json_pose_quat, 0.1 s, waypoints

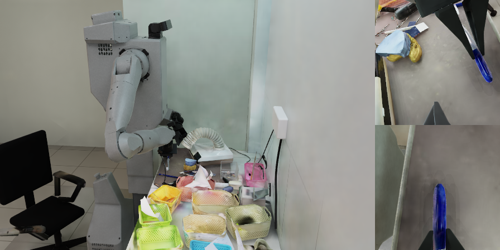R 158 -42 33, -6 52 -85, 99 12 0, 10. L 200 54 77, 13 -90 -42, -92 5 -38, 0. Camera 461 -1812 883, -10 93 -34, 99 11 0
{"right": {"position": [0.158, -0.042, 0.033], "rotation": [0.205, -0.638, -0.719, -0.183], "gripper": 0.010}, "left": {"position": [0.200, 0.054, 0.077], "rotation": [0.255, 0.503, -0.677, 0.473], "gripper": 0.000}}

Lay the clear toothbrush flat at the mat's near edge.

{"right": {"position": [0.160, -0.039, 0.033], "rotation": [0.204, -0.649, -0.709, -0.187], "gripper": 0.000}, "left": {"position": [0.201, 0.054, 0.077], "rotation": [0.256, 0.502, -0.677, 0.474]}}
